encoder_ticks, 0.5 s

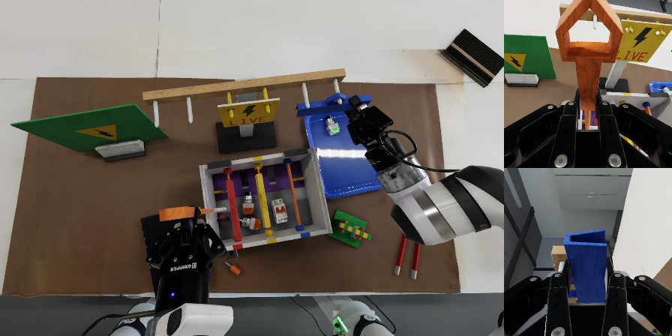R joints -6 -4 16 -124 144 145 -59, 682 -229 350, 86 51 -1, -1 -1 -100, 37. L joints -1 -46 -39 -136 11 141 -55, 428 124 416, 80 9 -59, 17 -98 8, 20. Camera 454 18 866, 15 -2 -99, 0 -100 2
1978,1999,2232,638,3681,3694,1377,37,2041,1525,1610,504,2177,3647,1417,20

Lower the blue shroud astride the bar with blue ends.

1979,1927,2221,565,3673,3671,1406,0,2043,1524,1608,504,2177,3647,1414,0
